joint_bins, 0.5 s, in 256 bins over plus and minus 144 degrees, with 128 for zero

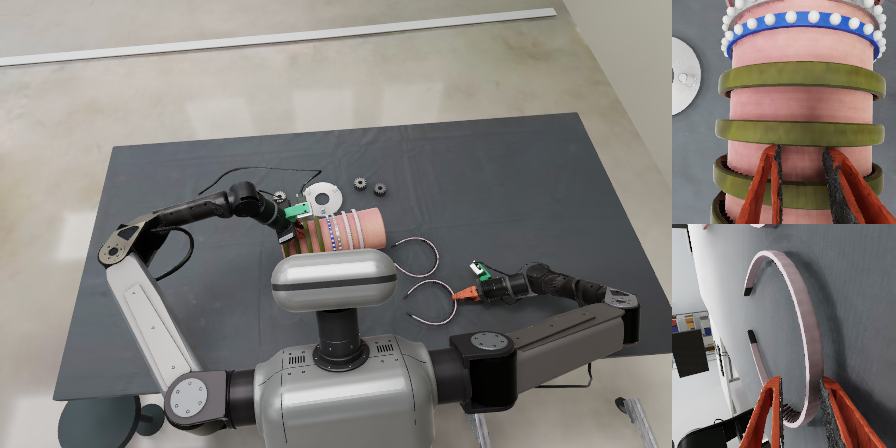R joints -8 107 -90 70 -52 -41, 259 -363 27, 3 89 -46, 0 -46 -89, 20. L joints -38 146 -69 1 60 7, 438 78 210, 5 -47 -88, -99 -12 0, 22. Camera -95 10 1200, 48 -3 -88, -10 -99 -2

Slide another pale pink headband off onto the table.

137 123 138 117 130 143 56 128 128 128 128 128 128 57
